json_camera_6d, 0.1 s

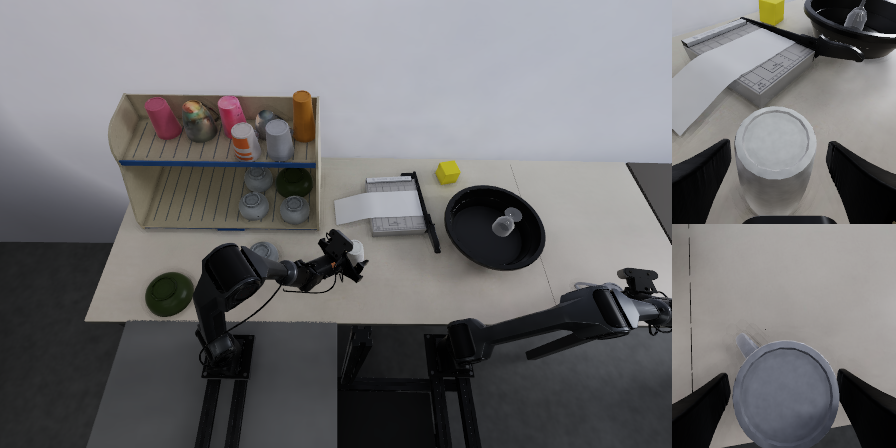R 790 212 995, 5 2 100, 99 12 -5, 92. L 54 87 1021, 61 -19 77, 67 64 -37, 82. Camera 1017, 2 -52 -86
{"right": {"position": [0.790, 0.212, 0.995], "rotation": [0.120, -0.993, 0.016, 0.991, 0.119, -0.053], "gripper": 0.092}, "left": {"position": [0.054, 0.087, 1.021], "rotation": [0.426, -0.741, -0.520, 0.667, 0.645, -0.373], "gripper": 0.082}}

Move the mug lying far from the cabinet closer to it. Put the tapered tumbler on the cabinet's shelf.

{"right": {"position": [0.790, 0.212, 0.998], "rotation": [0.122, -0.992, 0.021, 0.991, 0.121, -0.051], "gripper": 0.052}, "left": {"position": [0.056, 0.080, 1.019], "rotation": [0.410, -0.742, -0.531, 0.677, 0.637, -0.368], "gripper": 0.041}}
